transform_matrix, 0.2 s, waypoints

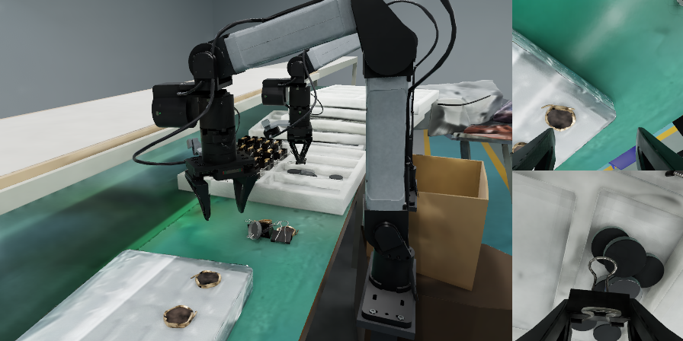R 276 -202 94, -2 0 -100, 28 -96 -1, 42. L 282 273 132, -3 1 -100, -70 -72 2, 59. Camera 1 836 411, 34 -88 -32, -93 -36 -1
right matrix: 0.959 0.284 -0.021 0.276 0.284 -0.959 0.002 -0.202 -0.020 -0.008 -1.000 0.094; gripper: 0.042
left matrix: 0.715 -0.698 -0.033 0.282 -0.698 -0.716 0.006 0.273 -0.028 0.019 -0.999 0.132; gripper: 0.059

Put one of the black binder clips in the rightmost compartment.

right matrix: 0.973 0.232 -0.012 0.281 0.233 -0.972 0.023 -0.255 -0.007 -0.025 -1.000 0.090; gripper: 0.036
left matrix: 0.667 -0.745 -0.013 0.282 -0.745 -0.667 0.007 0.228 -0.014 0.005 -1.000 0.137; gripper: 0.060
